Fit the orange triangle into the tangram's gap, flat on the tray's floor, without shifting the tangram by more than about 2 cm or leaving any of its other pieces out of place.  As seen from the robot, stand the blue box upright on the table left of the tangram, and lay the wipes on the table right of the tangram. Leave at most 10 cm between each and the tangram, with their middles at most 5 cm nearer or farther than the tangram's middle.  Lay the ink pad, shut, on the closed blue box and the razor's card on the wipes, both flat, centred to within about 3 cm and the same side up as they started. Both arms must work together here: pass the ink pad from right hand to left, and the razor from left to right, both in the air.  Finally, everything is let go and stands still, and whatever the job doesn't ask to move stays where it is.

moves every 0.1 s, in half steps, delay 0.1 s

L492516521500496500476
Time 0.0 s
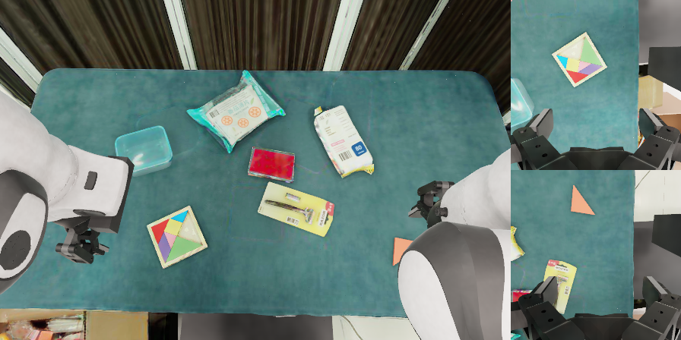C566 R561635279500600503494502400085e556552159 L439635287500600502493502400085e430551170

L485532543500492500476
L481542557498492501480
L483538556498492501489
R510526505500492500483 L483532552500492500500
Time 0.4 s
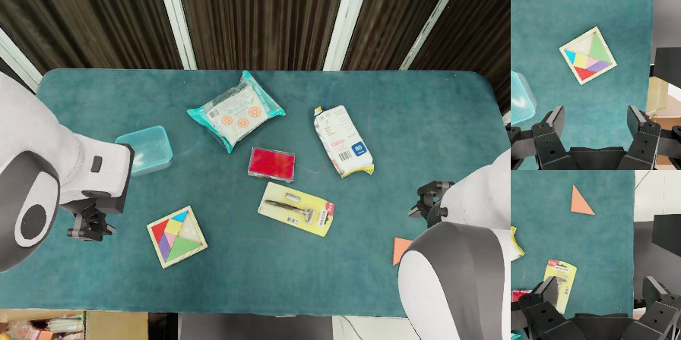C566 R561635279500600503494502400085e556552160 L436642296500600501499501400061e431547180

R521550512500486500483 L481536551500492500500
R529568518500484500487 L481538552500490500500
R527562518500482500500 L484536554500490500500
R525556517500484500500 L484534554500492500500
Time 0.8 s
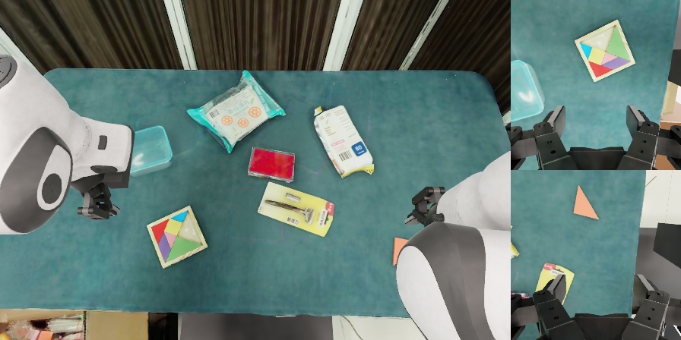C566 R567648282500600502507502400068e558549167 L432651308500600501507501400061e432544196

R524558515500484500500 L481536552498492501500
R526562517500482500500 L482536554498492501500
R526560517500482500500 L482538554500492500500
R526560517498484501500 L484536554500492500500
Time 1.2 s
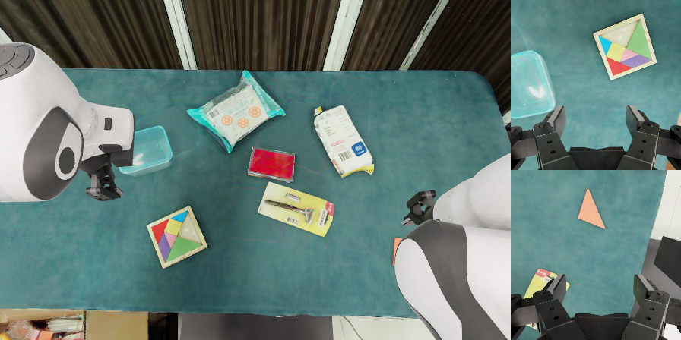C566 R571659284499600502518502402068e559546176 L428658318500600501512501401061e432544209

R524560515497484499500 L483536552500492500500
R525560517499484498500 L484536554500490500500
R525558517502484499500 L483538552500490500500
R526560517500482500500 L483538552499492498500
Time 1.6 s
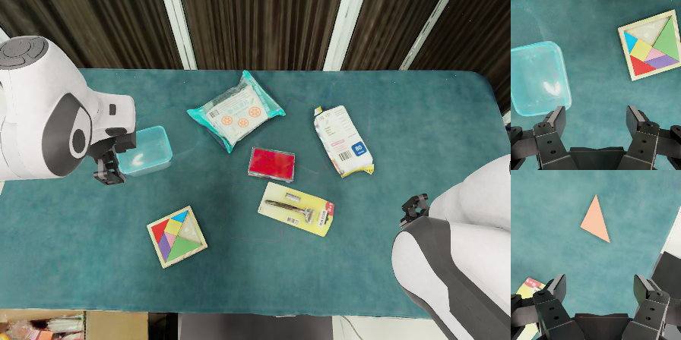C566 R576672288500600501530501405068e561544190 L424665328499600501519501402061e432546223

R526560517500482500500 L484536554499492498500
R525560519500484500500 L484536554500492500500
R525560517500484500500 L484538554500492500500
R521554514500486500500 L487534549500492500500
